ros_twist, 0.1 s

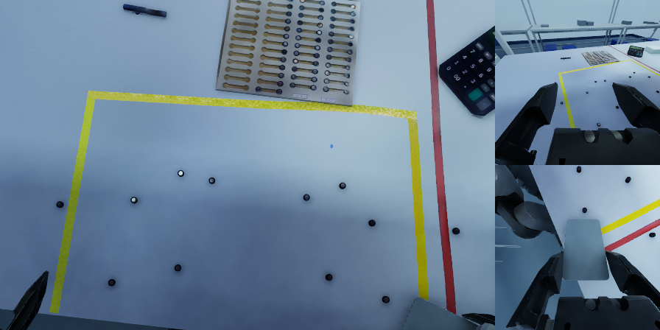R 74 -295 61, 22 45 -87, 90 -44 0, 62. L 160 280 193, 90 -36 -25, -36 -93 3, 80. Camera 159 2 691, 25 1 -97, 3 -100 -1

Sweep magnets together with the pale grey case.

right_twist: {linear: {x: -0.003, y: 0.001, z: -0.063}, angular: {x: -0.04, y: 0.01, z: 0.03}}
right_gripper: {position: 0.021}
left_twist: {linear: {x: 0.000, y: 0.000, z: 0.000}, angular: {x: 0.00, y: 0.00, z: 0.00}}
left_gripper: {position: 0.080}
